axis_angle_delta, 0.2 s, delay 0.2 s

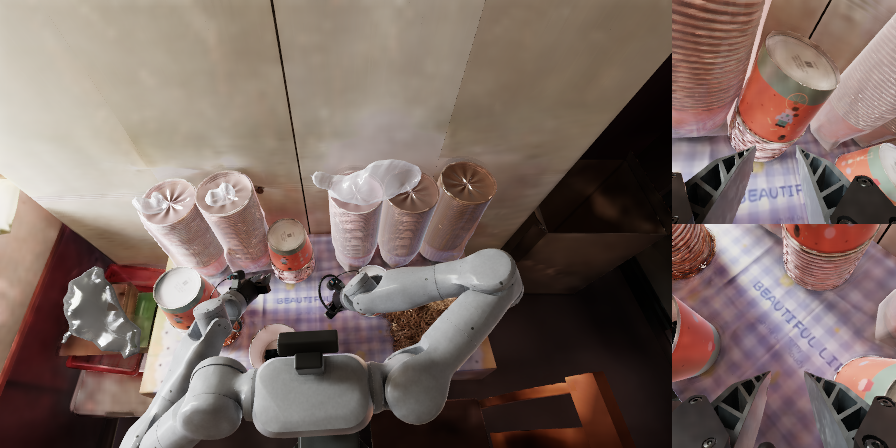R 294 -50 188, 26 33 -91, 73 -69 -4, 27. L 374 165 231, 73 -39 -57, -16 -90 41, 34. Camera -92 -45 1283, 53 -2 -85, -6 -100 -1

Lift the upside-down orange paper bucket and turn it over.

right position: 5.0 -8.9 -1.8; rotation: 0.32 -0.03 -0.95 23.5; gripper: 2.6
left position: 0.0 0.0 0.0; gripper: 3.4
